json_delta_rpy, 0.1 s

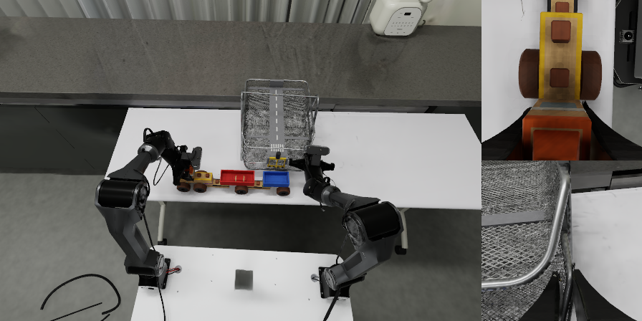R 416 -227 119, 90 -7 -43, -8 -100 -1, 7. L 330 218 82, 0 -27 -96, -100 1 0, 31. Camera -130 -2 938, 52 3 -85, 5 -100 -1

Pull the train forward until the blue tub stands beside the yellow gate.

{"right": {"grip": 0.03}, "left": {"position": {"x": 0.8, "y": 0.2, "z": 0.2}, "grip": 0.18}}
